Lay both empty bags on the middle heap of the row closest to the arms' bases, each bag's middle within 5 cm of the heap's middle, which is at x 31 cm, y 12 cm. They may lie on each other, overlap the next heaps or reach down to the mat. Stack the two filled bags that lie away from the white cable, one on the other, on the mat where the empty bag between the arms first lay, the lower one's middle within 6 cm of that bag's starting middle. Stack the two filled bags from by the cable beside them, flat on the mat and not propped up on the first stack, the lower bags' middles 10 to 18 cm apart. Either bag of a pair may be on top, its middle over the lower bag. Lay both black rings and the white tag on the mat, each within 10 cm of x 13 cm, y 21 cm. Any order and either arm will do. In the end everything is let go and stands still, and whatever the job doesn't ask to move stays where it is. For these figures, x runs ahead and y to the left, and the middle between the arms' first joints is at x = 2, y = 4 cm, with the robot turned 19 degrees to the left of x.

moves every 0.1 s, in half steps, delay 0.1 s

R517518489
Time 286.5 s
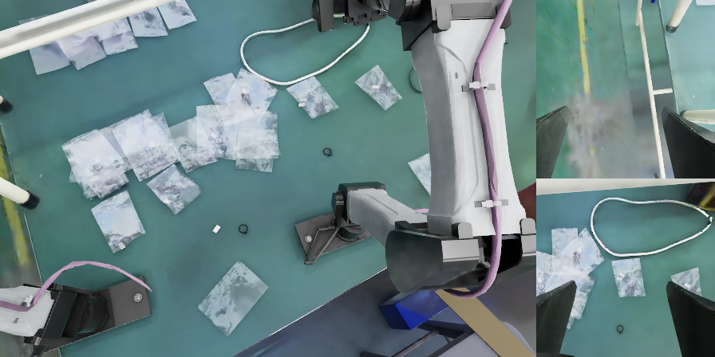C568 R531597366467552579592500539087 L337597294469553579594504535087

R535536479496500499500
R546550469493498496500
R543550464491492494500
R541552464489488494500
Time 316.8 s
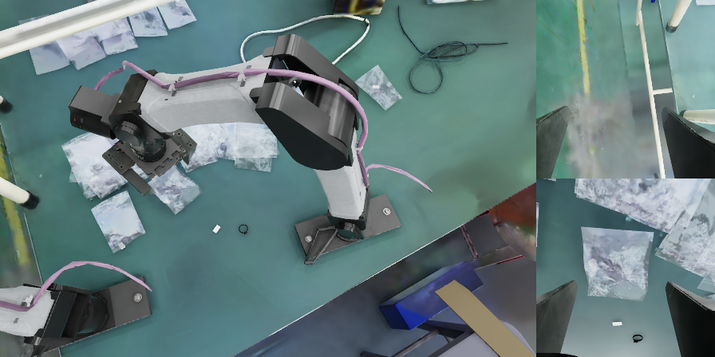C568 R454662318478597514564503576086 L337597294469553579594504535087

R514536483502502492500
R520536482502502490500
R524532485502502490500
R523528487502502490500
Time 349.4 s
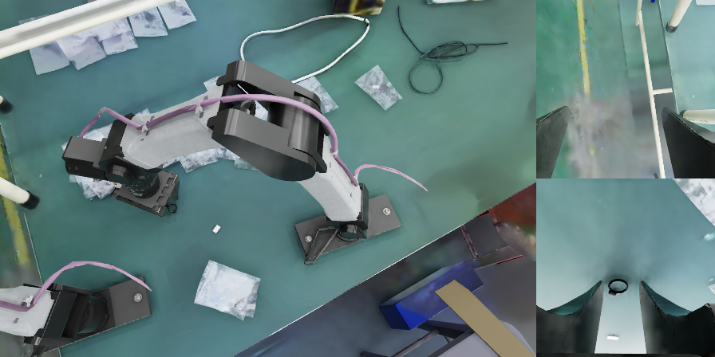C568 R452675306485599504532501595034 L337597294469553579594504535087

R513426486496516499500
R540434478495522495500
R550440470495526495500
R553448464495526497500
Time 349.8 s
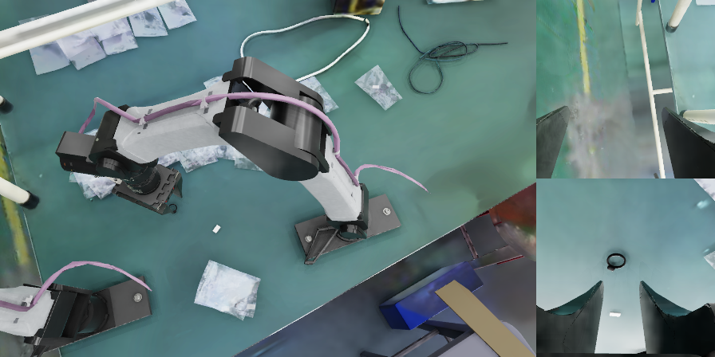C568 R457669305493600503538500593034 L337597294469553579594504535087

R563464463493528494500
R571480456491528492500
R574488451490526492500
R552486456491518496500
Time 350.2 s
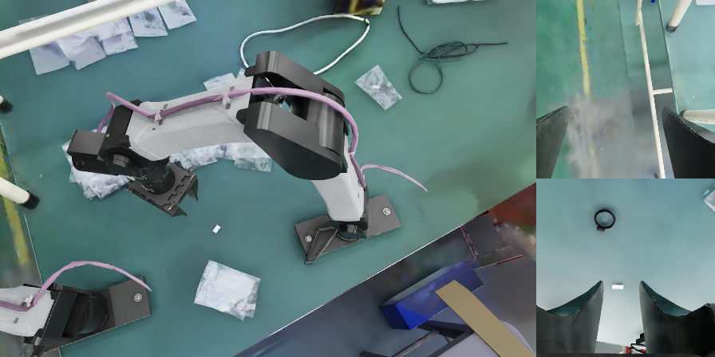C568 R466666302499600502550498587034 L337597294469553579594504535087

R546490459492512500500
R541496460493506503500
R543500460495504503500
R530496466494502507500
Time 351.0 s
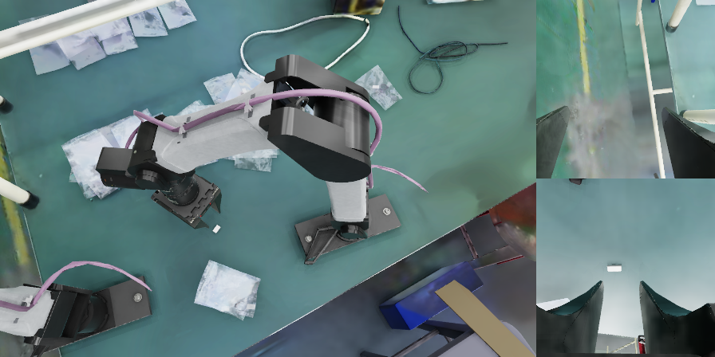C568 R476669298503600501555498583034 L337597294469553579594504535087

R509508477495500505500
R511510478495500505500
R513508478
R513504478
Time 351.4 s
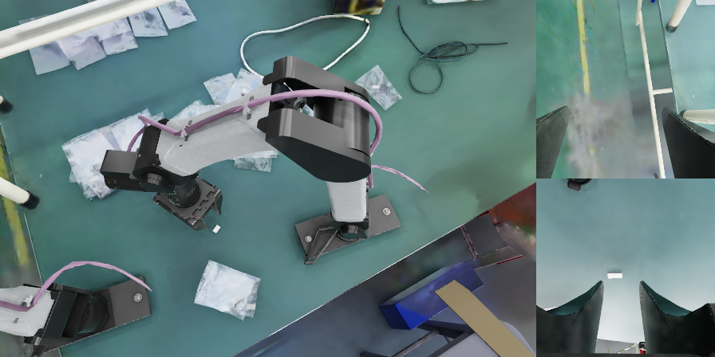C568 R476671297502600501555498583034 L337597294469553579594504535087

R511498478
R509496477
R509496477
R509496477
R509496479
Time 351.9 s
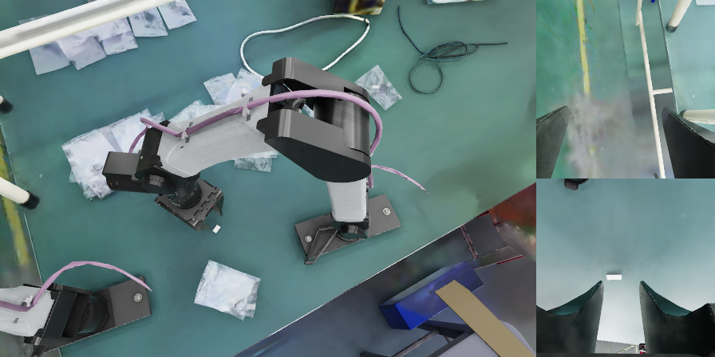C568 R477672297502600501555498583034 L337597294469553579594504535087

R506492483
R500490490
R499492496
hold
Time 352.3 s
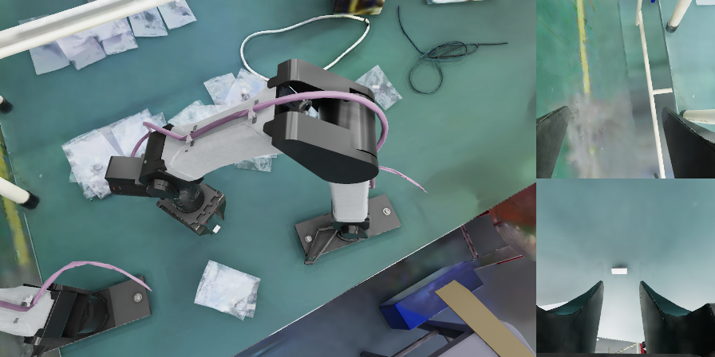C568 R478672295501600499555500583034 L337597294469553579594504535087

hold
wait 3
R503510497
R506516493500500498500
R508518490
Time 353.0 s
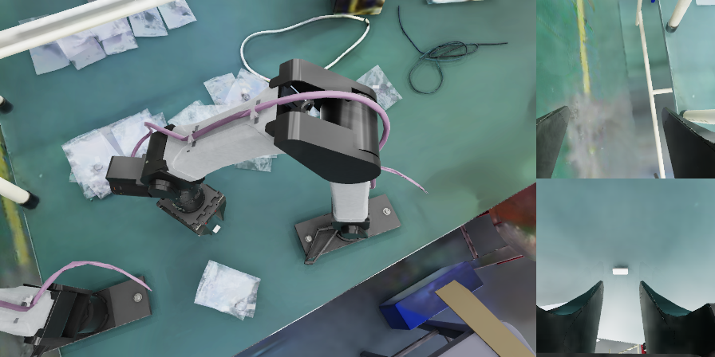C568 R478672295500600499555501583034 L337597294469553579594504535087

R506518493
R503520497
R502518498
R504520501
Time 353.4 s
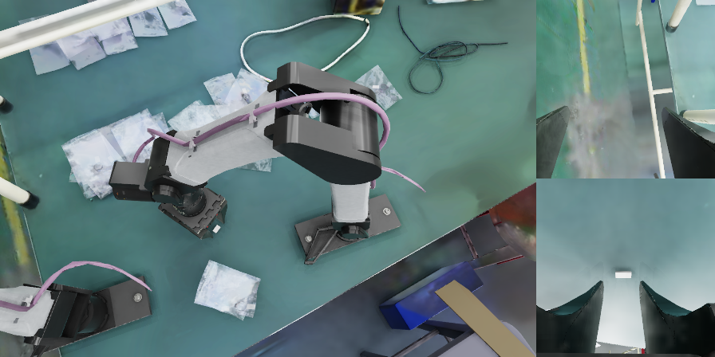C568 R478674294499600499555501583034 L337597294469553579594504535087

R506526501
R508524502501500494500
R508522502500500492500
R508520502500500492500
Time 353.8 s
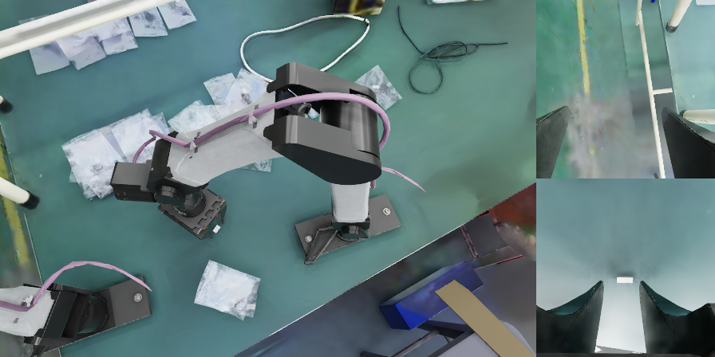C568 R477675294498600499555502583034 L337597294469553579594504535087

R506518501499500494500
R506518501499500494500
R508518502500500492500
R508514502500500492500
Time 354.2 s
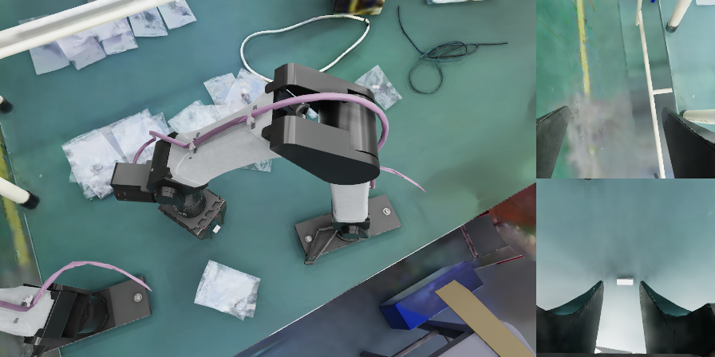C568 R477676294499600499555502583034 L337597294469553579594504535087

R504508501501500496494
R502506500500500498494
R502506500500500498488
R502506500500500498488
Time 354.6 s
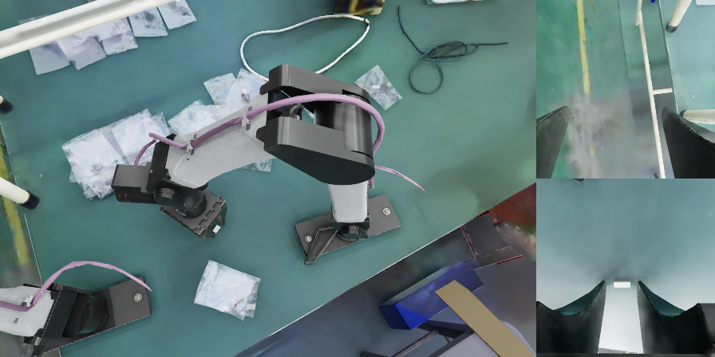C568 R478676294500600500555500583028 L337597294469553579594504535087

R500504500498500498488
R500504498498500498489
R500504498498500500490
R498504498498500500492
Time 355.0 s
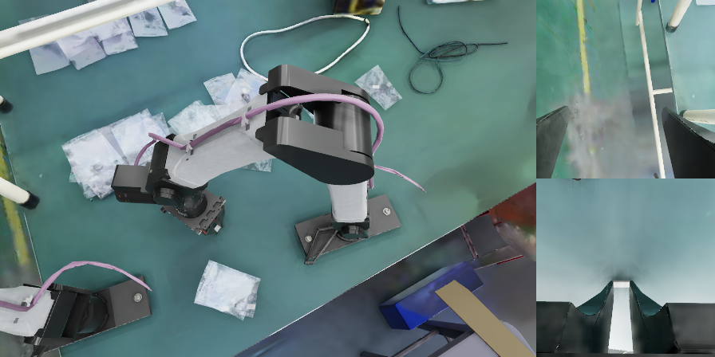C568 R478676294501600500555500583014 L337597294469553579594504535087

R500504498498500500495
R500504498498500500495
R500504498498500500504
R500504498
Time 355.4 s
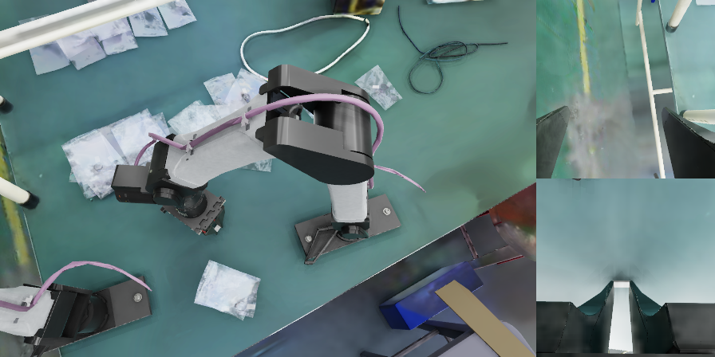C568 R478676294501600500555500583014 L337597294469553579594504535087

R500504498
R500504498
R500504498
R500504498
R500504498
R500504498
R498504498
R500504498
R500504498
R500504498
R500504498
R486486499499500506500
R474466498500500510500
R455450499500500510500
R433434498500500510500
R421444495501500506500
R422460493500500500500
R420476491
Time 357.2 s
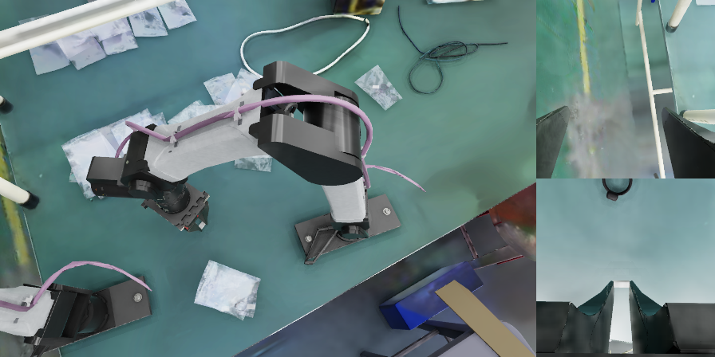C568 R470670294500600499555501583014 L337597294469553579594504535087

R414482492
R414488492501500506500
R424492492501500506500
R438494493501500506500
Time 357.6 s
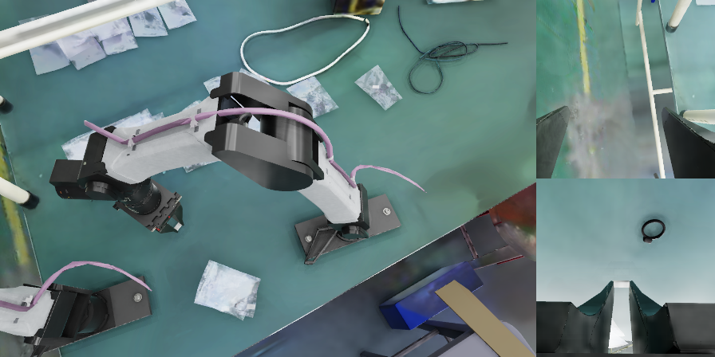C568 R458671293503600499555499583014 L337597294469553579594504535087

R459488493501500506500
R468492495501500506500
R475496495501500506500
R477500495
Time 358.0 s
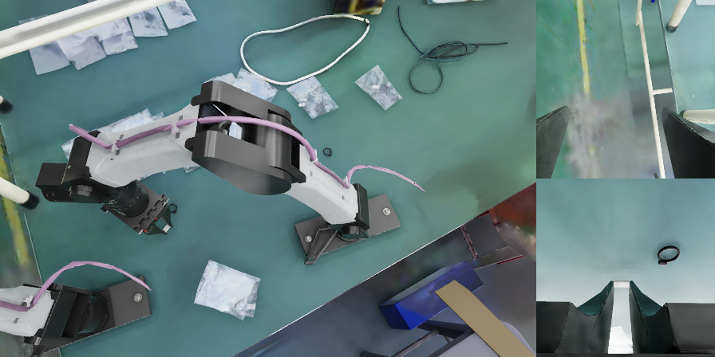C568 R453673293503600499555499583014 L337597294469553579594504535087

R478500495
R477496495500500508500
R477496495500500508500
R478496495500500508500
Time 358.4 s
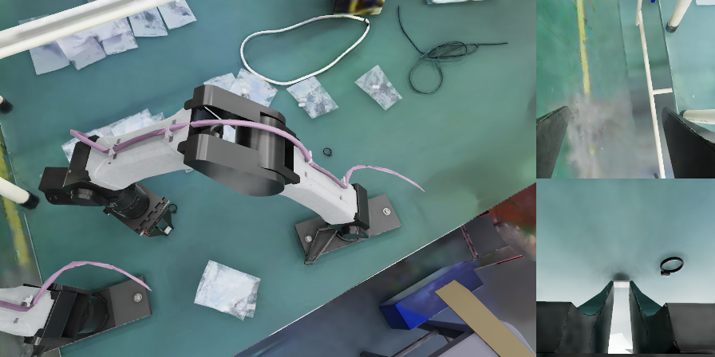C568 R453676293504600499556499583014 L337597294469553579594504535087

R482500496501500506500
R484496497501500506500
R484496497501500506500
R486496497501500506517
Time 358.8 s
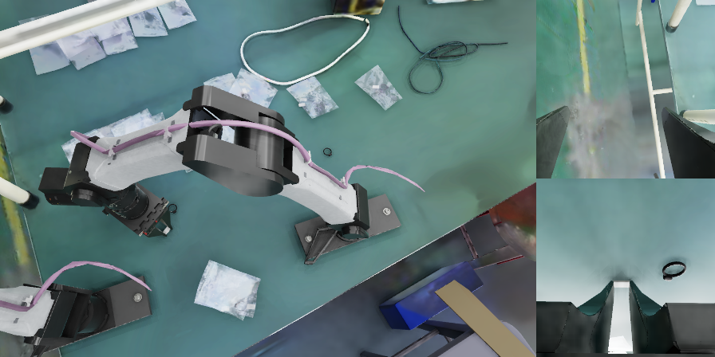C568 R452676293504600499556499583014 L337597294469553579594504535087

R486496497501500506517
R489496496501500504512
R495496497
R495496497
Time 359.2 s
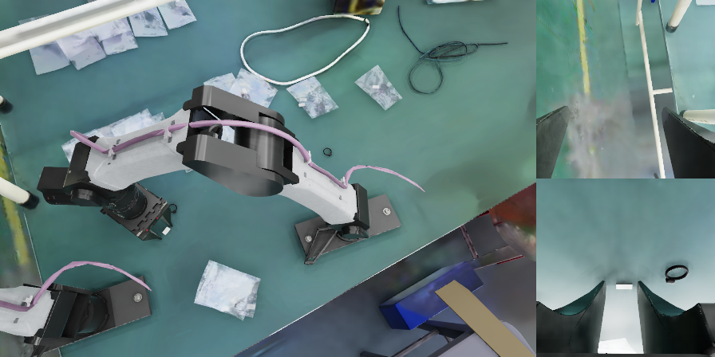C568 R451676292502600498556500583030 L337597294469553579594504535087

R495496495
R497496497
R496496499
R496496501
R495496503
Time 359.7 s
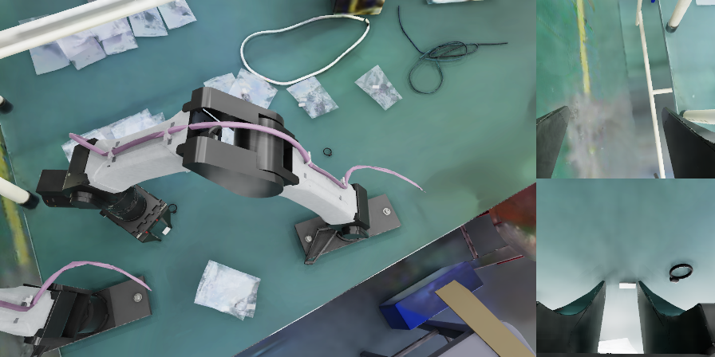C568 R451676292502600498556500583030 L337597294469553579594504535087

R498496502
R500496502
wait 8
R485472501500500508500
R471448502501500515500
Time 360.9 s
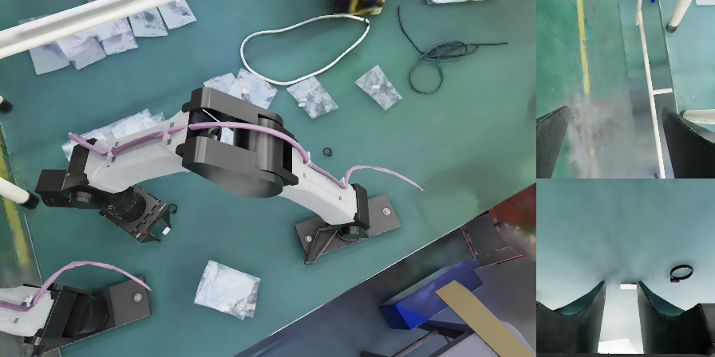C568 R450676292501600498556501583030 L337597294469553579594504535087

R481426512501502515540
R502414521503506513540
R531420535504506509539
R547432549505508507518
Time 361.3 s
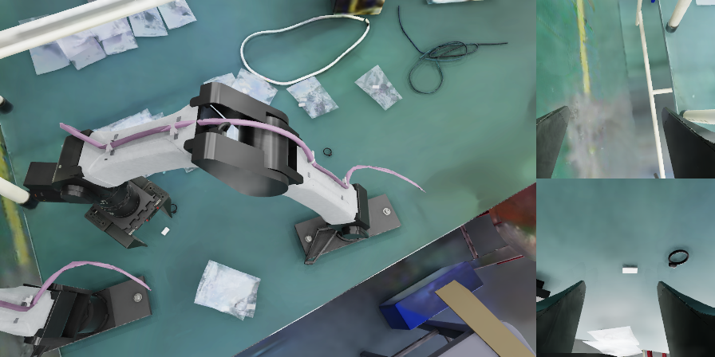C568 R449669292498600498556503583073 L337597294469553579594504535087

R567456561506510501510
R578480564505508495500
R578492564507506495500
R576494566506504499500
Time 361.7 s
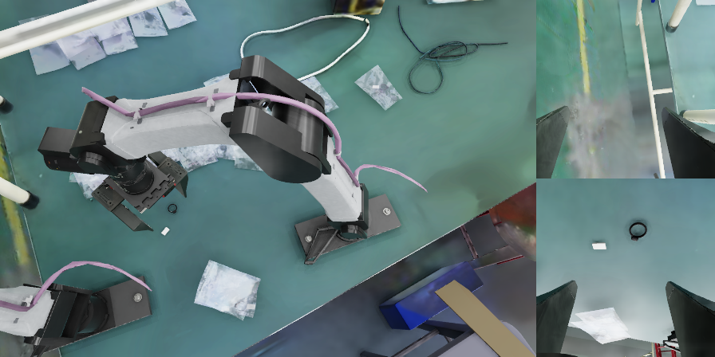C568 R457662300496600499562503579086 L337597294469553579594504535087

R573494569507504504500
R571492571509504504500
R571494571509504504500
R571496571509504504500
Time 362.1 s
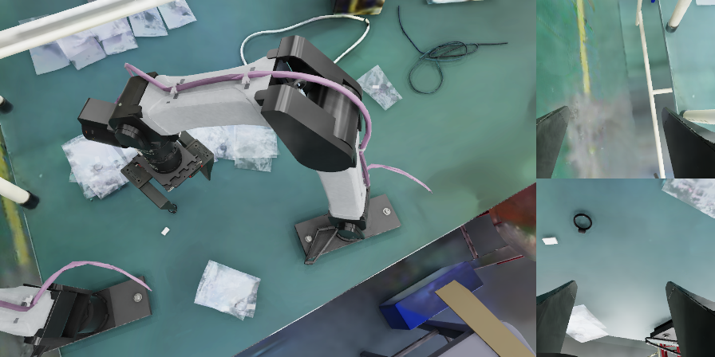C568 R467661310495600501566503575086 L337597294469553579594504535087

R573498569509504504500
R573498569510502502500
R572498567510502502500
R572500567510502502500
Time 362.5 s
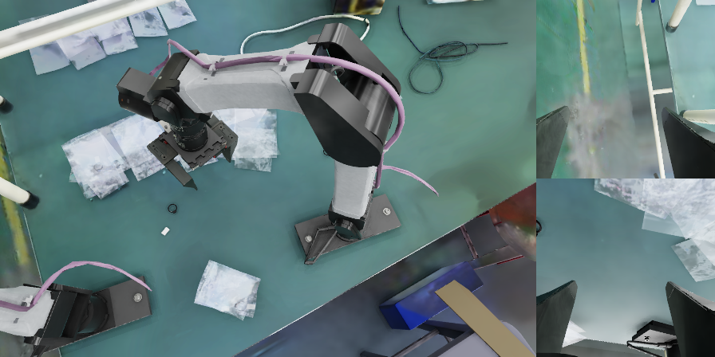C568 R477661321492600503570503571086 L337597294469553579594504535087

R574500565510502502500
R574500563510502502500
R574500563508500502500
R575502561508500502500
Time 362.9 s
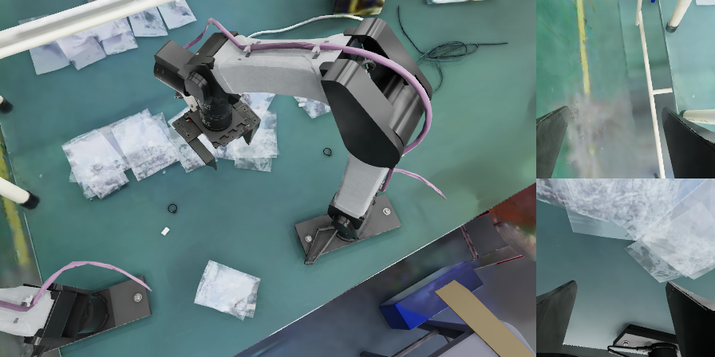C568 R486661331490599507574503568086 L337597294469553579594504535087

R573502559508500502500
R574502557506500501500
R572502556506500501500
R570504554506500501500
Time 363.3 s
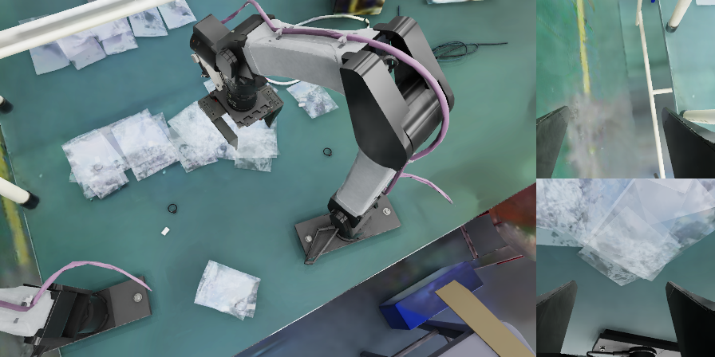C568 R497660343489599511577502564086 L337597294469553579594504535087

R569504552505498503500
R567502549505498503500
R567502549505500503500
R568502547505500503500
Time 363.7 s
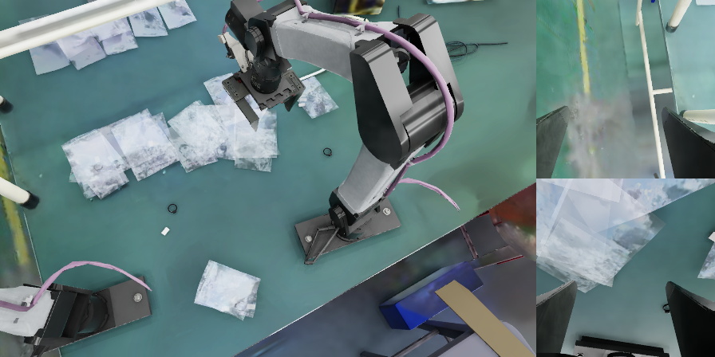C568 R507660354488598515580501560086 L337597294469553579594504535087

R565502549505500503500
R563504550503498503500
R560504554503498503500
R555504559505498505500
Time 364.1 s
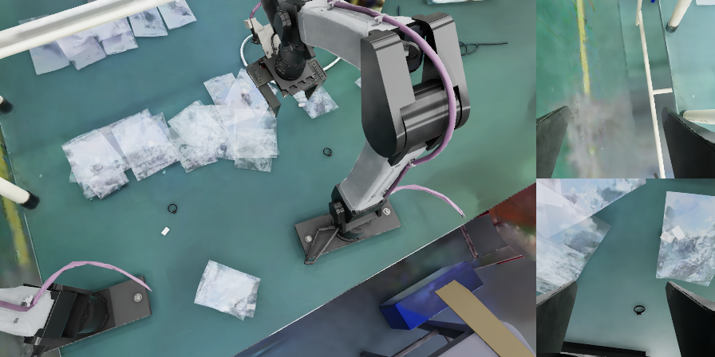C568 R518660362488598517583501556086 L337597294469553579594504535087

R535504544505496505500
R528506539503494503500
R525508534502494502500
R529510537
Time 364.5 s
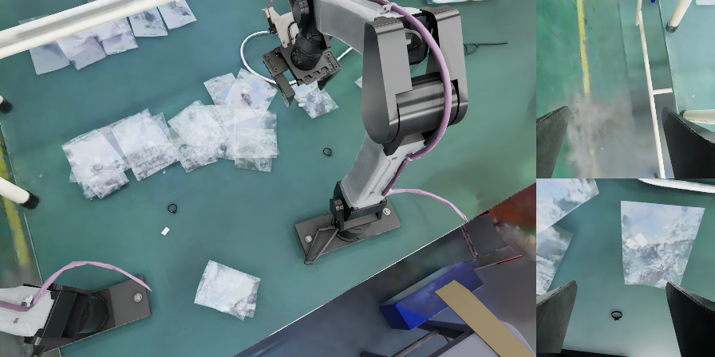C568 R525661369486597519584501555086 L337597294469553579594504535087

R526508530
R517514524
R510518519
R507520514
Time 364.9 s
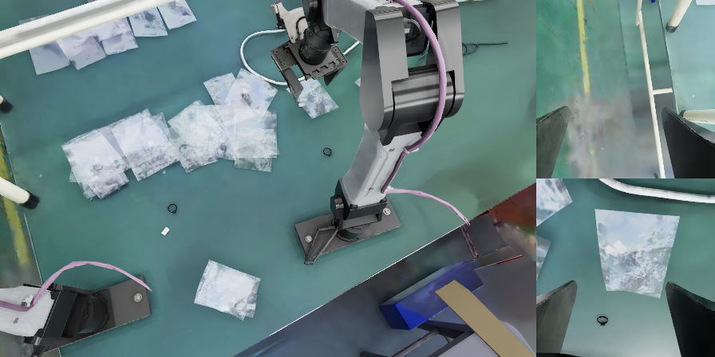C568 R528663373486597520584501555086 L337597294469553579594504535087

R509520508
R509522506
R509524504
R510526500
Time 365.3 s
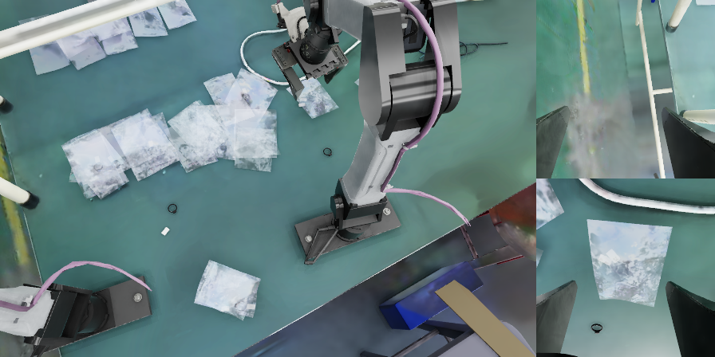C568 R529664376486597521583500555086 L337597294469553579594504535087

R509522496
R508520491
R506518491
R506516491
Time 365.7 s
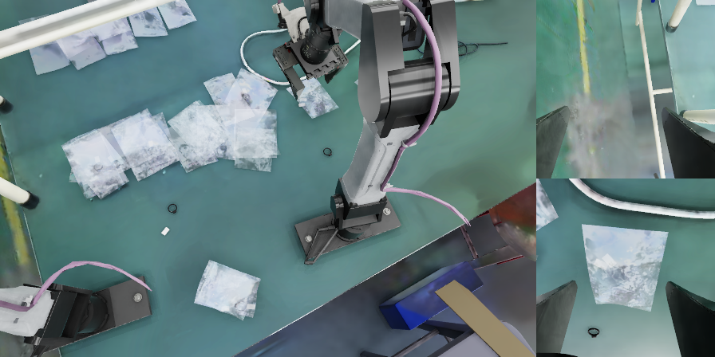C568 R529665377486597521583500556086 L337597294469553579594504535087

R506516489
R506516489
R504516489
R502512490
R501508494
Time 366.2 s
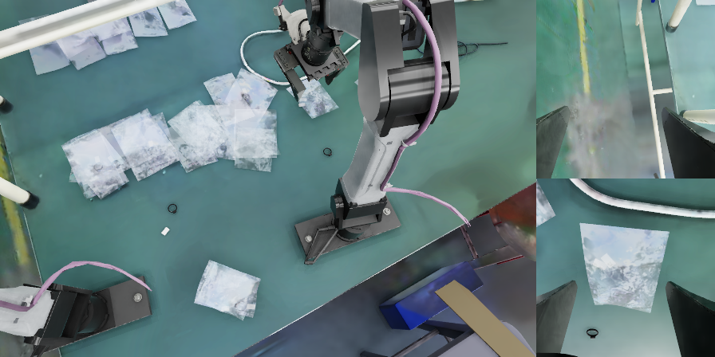C568 R530666376485597520583501556086 L337597294469553579594504535087

R501504496
hold
hold
hold
